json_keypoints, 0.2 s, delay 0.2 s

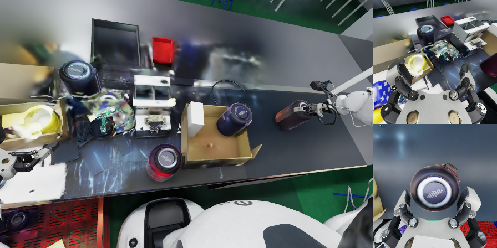R 491 -614 139, 40 1 -92, 0 -100 -1, 120. L 353 449 221, 89 -36 -29, -38 -93 0, 120. Camera 150 205 711, 40 -29 -87, -13 -96 27
{"right": {"points": [443.3, -614.9, 248.8, 490.6, -543.7, 139.3, 491.0, -683.5, 137.9]}, "left": {"points": [246.2, 492.2, 255.8, 326.2, 384.1, 220.8, 378.9, 514.0, 220.7]}}

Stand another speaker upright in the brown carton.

{"right": {"points": [437.4, -542.2, 317.4, 480.4, -488.3, 207.5, 488.7, -586.9, 206.9]}}
